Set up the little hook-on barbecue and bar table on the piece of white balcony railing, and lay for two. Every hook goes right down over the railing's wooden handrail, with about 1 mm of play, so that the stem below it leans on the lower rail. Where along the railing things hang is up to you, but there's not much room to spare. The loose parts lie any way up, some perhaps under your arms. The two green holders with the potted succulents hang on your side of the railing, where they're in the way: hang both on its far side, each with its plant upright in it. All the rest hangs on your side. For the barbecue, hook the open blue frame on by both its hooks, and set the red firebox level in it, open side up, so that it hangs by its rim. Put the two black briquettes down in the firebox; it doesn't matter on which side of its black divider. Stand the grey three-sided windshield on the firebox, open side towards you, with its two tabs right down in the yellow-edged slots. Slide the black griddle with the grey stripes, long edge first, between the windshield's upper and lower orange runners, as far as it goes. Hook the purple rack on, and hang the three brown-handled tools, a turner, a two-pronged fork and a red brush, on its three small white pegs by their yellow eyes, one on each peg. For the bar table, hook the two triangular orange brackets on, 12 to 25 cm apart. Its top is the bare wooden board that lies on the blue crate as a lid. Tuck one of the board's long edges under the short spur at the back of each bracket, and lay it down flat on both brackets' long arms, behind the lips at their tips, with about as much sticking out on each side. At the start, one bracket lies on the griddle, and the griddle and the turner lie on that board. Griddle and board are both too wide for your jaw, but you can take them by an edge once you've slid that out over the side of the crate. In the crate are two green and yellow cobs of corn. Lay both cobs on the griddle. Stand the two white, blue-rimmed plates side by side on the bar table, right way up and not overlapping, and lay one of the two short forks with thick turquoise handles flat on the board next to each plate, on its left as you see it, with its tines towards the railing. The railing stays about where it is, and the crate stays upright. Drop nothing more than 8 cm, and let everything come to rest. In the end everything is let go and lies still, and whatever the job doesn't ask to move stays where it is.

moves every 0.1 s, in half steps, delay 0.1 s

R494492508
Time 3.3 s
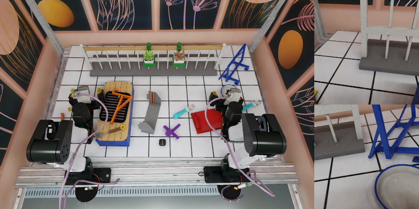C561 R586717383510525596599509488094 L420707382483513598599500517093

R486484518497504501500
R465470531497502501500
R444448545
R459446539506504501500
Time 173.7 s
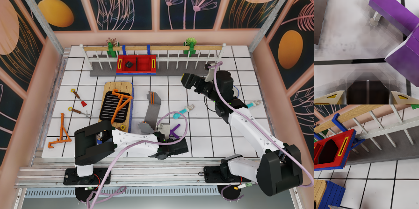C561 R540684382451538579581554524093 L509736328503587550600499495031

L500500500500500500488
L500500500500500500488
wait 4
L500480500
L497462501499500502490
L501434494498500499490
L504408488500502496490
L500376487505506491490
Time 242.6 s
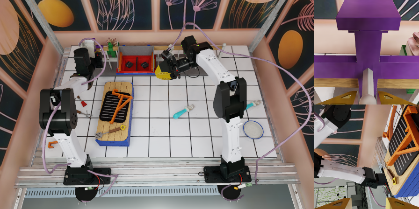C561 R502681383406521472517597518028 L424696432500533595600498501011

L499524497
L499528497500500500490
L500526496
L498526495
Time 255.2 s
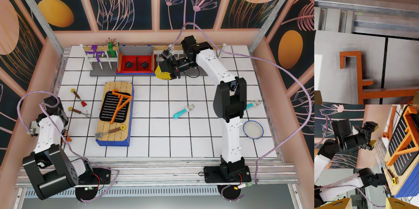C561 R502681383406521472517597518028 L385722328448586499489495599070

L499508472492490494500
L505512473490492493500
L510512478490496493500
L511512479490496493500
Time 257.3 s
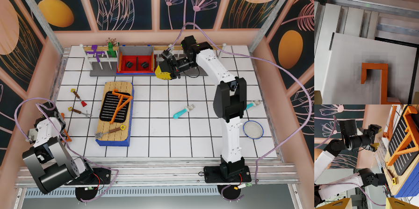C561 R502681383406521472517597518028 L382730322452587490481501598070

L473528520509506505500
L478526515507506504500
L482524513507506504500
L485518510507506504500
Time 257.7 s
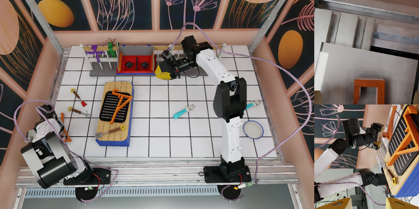C561 R502681383406521472517597518028 L379733322451587491481499598070

L489516508504504500500
L491518504501504498500
L492520498499502497500
L493516501
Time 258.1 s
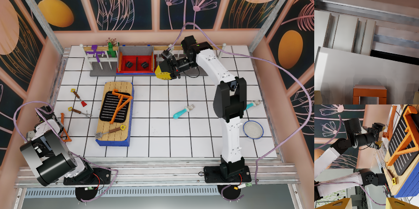C561 R502681383406521472517597518028 L377735322451587491481499598070

L494510503
L497508505
L497508505
L497508505
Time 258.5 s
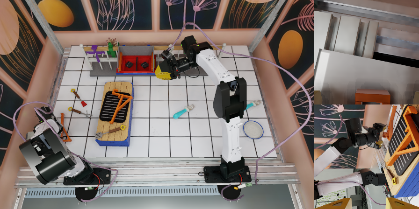C561 R502681383406521472517597518028 L377736321451587490480500598070

L497508505
L498506504
L500504504
hold
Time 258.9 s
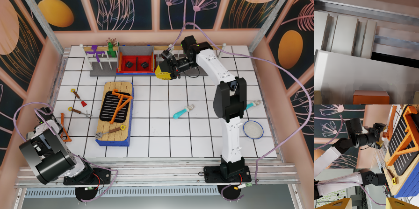C561 R502681383406521472517597518028 L377737322451587492482499598070

hold
hold
hold
hold
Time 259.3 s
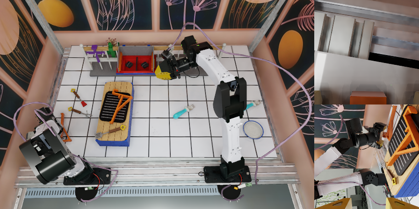C561 R502681383406521472517597518028 L377737322451587493482498598070

L501500498498500499460
L501500498498500499460
L501500498498500499461
L500500500498500499482
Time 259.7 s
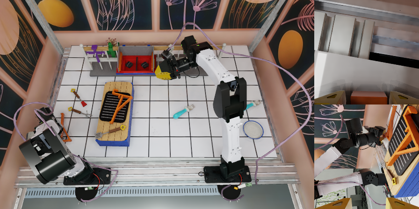C561 R502681383406521472517597518028 L377737322451587493482498598031

L500500500500500500487
L500500500500500500487
L500500500500500500487
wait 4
R506498501509502496509 L500482500
R512498504516504491509 L500464500
R517492507527504487505 L506444506499502502490
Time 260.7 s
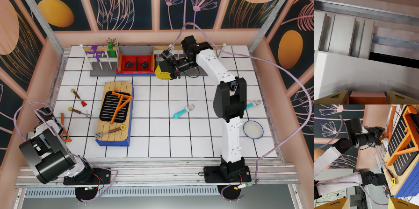C561 R502681383407522472518597519034 L377737322451587492482499598026

R524482506536506488500 L510426510501506503490
R531474510543506487500 L514406521507508508490
R534466509550508488500 L521398525510510512490
R528464506543506491500 L517414518509508509490
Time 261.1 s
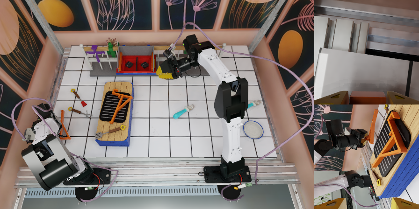C561 R504684385408530476524593526036 L378731323451587494485499599026

R527468505541506490500 L521416516510508512490
R526476507540506489500 L525414518512508516490
R528482508537506490500 L527408526516512517490
R528474506537506490500 L527400530519512519490
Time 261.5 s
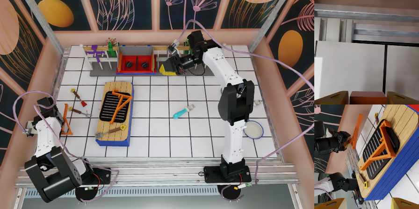C561 R508681386409539485530586542036 L384719328448586503496494600026

R526464507539506491500 L528400529522512519490
R525460504538506493500 L531402526520512518490
R520464501530504495500 L535402523523512517490
R514472499522502498500 L536400522523514517490
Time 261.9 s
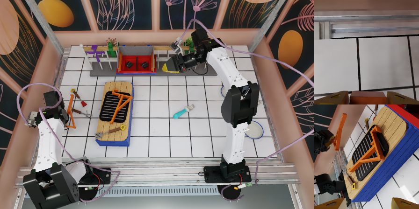C561 R511679388410544491534579551036 L389709334445582515507487599026

R513480498516500500500 L537402520524514515490
R509482496513500500500 L539400516525514513490
R509482496512500499500 L542400515526516511490
R507482495510502498500 L542404515526516511490
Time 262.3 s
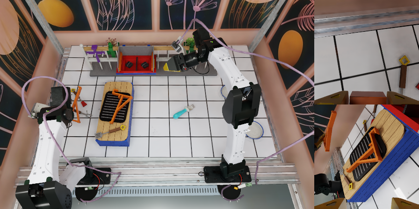C561 R512677388411544494534576555036 L398697339445577531522478595026

R507482495509502500500 L544406515527518510490
R507482495509502500500 L548410517528520508490
R507480495509502500500 L543416514527518505490
R506482497509502500500 L545420522529518504490
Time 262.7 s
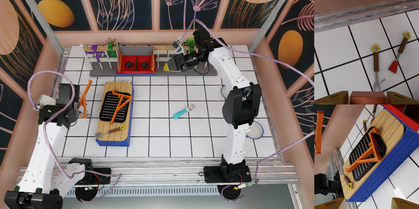C561 R512677388411545494534576556036 L408687344449573546538471588026

R504484497507502499500 L548424528531518501490
R502494501 L546430529531518501490
L551438536530520498490
R499506502 L557444546532522495490
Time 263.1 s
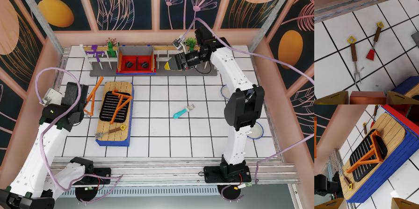C561 R513674387411545497534573558036 L417682348456570557551466579026

R499506502 L555446550531520494490
R499504502 L561456555529524493490
L571468558524530493490
L574472556523532492490
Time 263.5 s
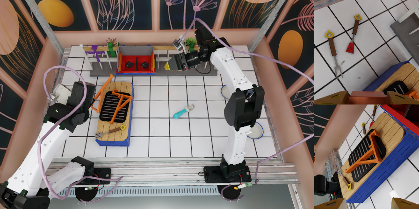C561 R513675387411545497535573559036 L425680353465566566560461570026

L581480557524534490490
L584486559523536492490
L579488556523534492490
L580482563525534491490
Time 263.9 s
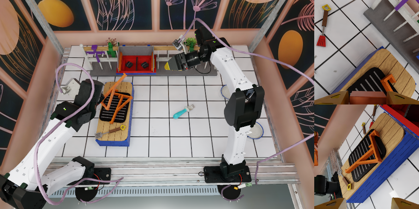C561 R513675387411545497535573559036 L436681360478564574570458558026

L581476569528536490490
L581472569530536491490
L583472574532536492490
L583472578534536491490
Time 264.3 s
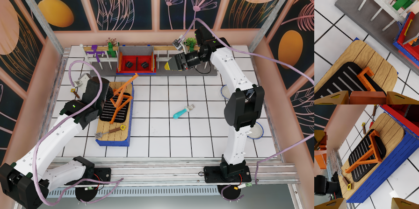C561 R513675387411545497535573559036 L446683368490560579578455544026

L579470577534534491490
L574470583536534492490
L568466589538532493490
L561464585538528493490
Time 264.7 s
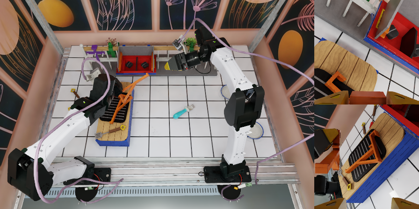C561 R513675387411545497535573559036 L455687378503555583584453528026

L551468582537524495490
L544466574538522497490
L538464568536518497490
L532462558533516497490
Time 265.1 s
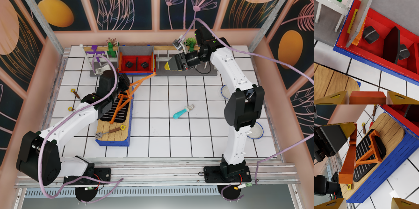C561 R513675387411545497535573558036 L462690388511549586587453515026

L526462548530512495490
L519464540525508495490
L514468533521506495490
L511470531519506494490
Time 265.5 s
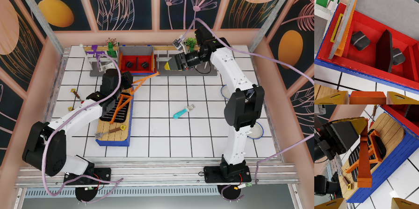C561 R513675387411545497535573558036 L465692393514545588589455509026

L510470528519504494490
L510470528519504494490
L511470526516504495490
L509470525516504495490
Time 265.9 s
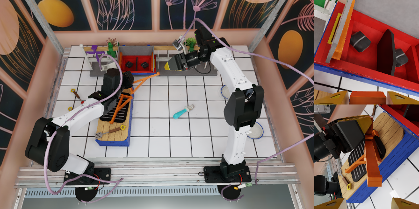C561 R513675388411545497535573558036 L465694396514545588590456508026

L508464523517502493490
L507456520518502492490
L508452518518502492490
L508454518518502492490
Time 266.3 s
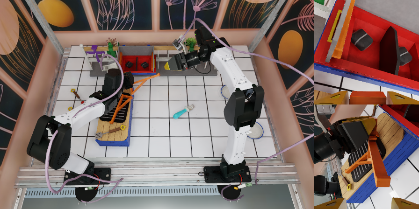C561 R513675388411545497535573558036 L465696396514546588590458508026

L508454518518502492490
L508456515516502491490
L507462513514502491490
L504470509510502494490
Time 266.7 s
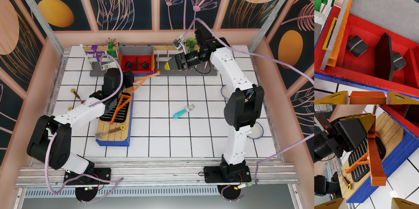C561 R513675388411545497535573558036 L466694397515543589590456506026

L503478506506500497490
L503484504
L501488503
L502490501
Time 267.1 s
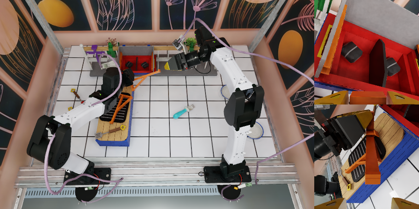C561 R513675388411545497535573558036 L466691398517539590589454504026

L500494500
hold
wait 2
R482502499502500501500
R463504501504500502500
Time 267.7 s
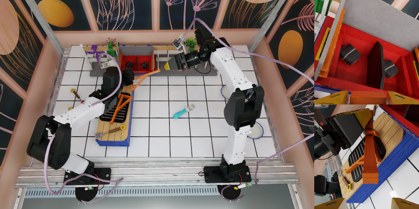C561 R513675388411545497535573558036 L466690399517539591589454503026

R451512503506500501500
R440520502506500501500
R445526500
R460526503
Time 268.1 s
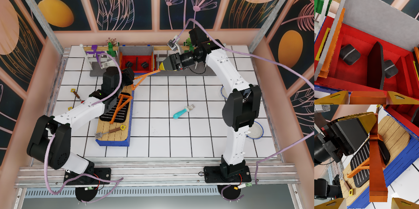C561 R506676387410544496534574558036 L466690399517539591589454503026

R469524506504504500500
R475522505504502500500
R477520501
R478520499507500499500
